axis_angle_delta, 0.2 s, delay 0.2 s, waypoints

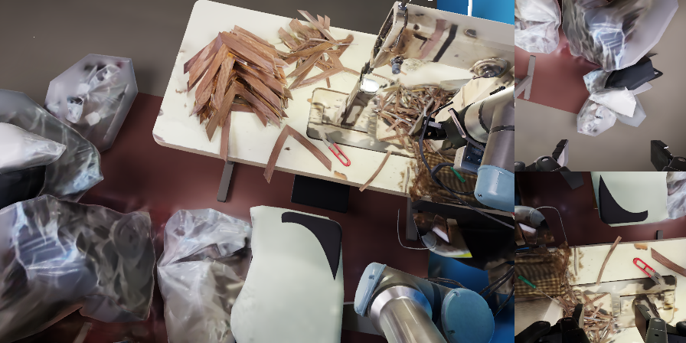R 370 -501 280, 26 -6 -97, 42 91 6, 58. L 373 539 423, 45 2 -89, 0 100 3, 88. Camera 90 -12 981, 34 -12 -93, -16 -99 7

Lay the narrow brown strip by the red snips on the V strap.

right position: -0.2 3.8 -15.5; rotation: 0.21 0.43 -0.88 26.8; gripper: 3.0
